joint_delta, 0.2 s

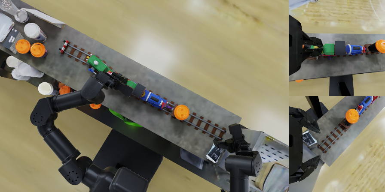R joints -137 -53 130 -90 -70 62 46, 515 -341 161, 18 19 -97, 74 -67 0, 94. L joints -110 71 -96 -116 19 44 -73, 481 290 146, 21 -20 -96, -98 -2 -21, 2. Camera 389 102 1438, 6 4 -100, 52 -85 0

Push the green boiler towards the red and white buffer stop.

R500500500500500500500501 L500517496518490463488499
